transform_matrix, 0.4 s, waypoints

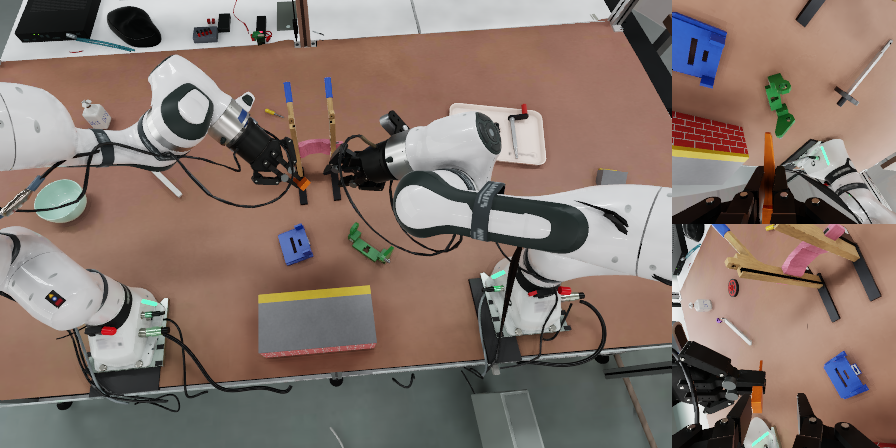R 188 -45 325, 28 65 -71, -28 -65 -70, 42. L 213 46 277, -31 -62 -72, 64 -70 33, 11. Camera -264 -18 1050, 42 -2 -91, -8 -100 -1
right matrix: 0.917 -0.284 0.281 0.188 -0.400 -0.651 0.646 -0.045 0.000 -0.704 -0.710 0.325; gripper: 0.042
left matrix: 0.706 0.636 -0.312 0.213 0.355 -0.699 -0.621 0.046 -0.613 0.328 -0.719 0.277; gripper: 0.011

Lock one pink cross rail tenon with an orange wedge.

right matrix: 0.914 -0.287 0.285 0.187 -0.405 -0.646 0.647 -0.048 -0.002 -0.707 -0.707 0.326; gripper: 0.043
left matrix: 0.664 0.682 -0.305 0.218 0.376 -0.658 -0.652 0.017 -0.646 0.318 -0.694 0.271; gripper: 0.000
